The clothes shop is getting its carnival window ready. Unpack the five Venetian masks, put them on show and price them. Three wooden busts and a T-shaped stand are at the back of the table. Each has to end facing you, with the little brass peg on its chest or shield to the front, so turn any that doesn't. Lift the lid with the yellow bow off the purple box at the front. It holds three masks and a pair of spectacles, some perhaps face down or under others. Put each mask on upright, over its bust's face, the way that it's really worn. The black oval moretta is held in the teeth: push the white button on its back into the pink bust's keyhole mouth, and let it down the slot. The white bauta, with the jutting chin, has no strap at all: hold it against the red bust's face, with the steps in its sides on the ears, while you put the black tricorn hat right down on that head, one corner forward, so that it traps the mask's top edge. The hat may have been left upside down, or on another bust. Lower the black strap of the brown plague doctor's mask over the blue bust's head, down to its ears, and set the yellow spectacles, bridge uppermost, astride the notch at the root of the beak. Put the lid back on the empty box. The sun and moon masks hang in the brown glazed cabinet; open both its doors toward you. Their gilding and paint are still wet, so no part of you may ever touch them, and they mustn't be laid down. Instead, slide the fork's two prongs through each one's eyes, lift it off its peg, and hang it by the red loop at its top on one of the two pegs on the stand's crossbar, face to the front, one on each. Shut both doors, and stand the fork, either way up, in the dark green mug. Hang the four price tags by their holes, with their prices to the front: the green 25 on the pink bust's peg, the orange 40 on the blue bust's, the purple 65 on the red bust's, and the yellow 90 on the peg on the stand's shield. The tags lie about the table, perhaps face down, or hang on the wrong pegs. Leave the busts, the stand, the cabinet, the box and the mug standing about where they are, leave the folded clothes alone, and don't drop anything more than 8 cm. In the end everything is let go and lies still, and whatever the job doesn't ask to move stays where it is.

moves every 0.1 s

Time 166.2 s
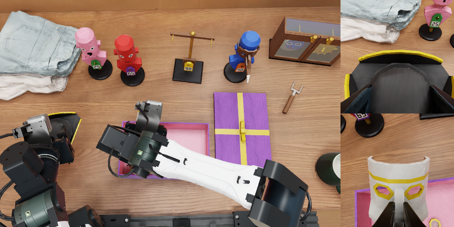C571 R486688309500575566598513485009 L429674301483557581598500520052

R495489525526496492492
R496490525525496491492
R497491525525496490492
R497491523524496489492
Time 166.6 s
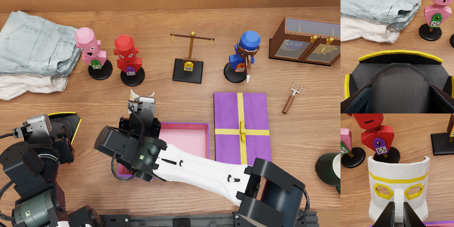C571 R482685319497554584598517493009 L429674301483557581598500520052

R498492523524497488492
R499493523524498487492
R500495522523498485492
R501497523522498483492
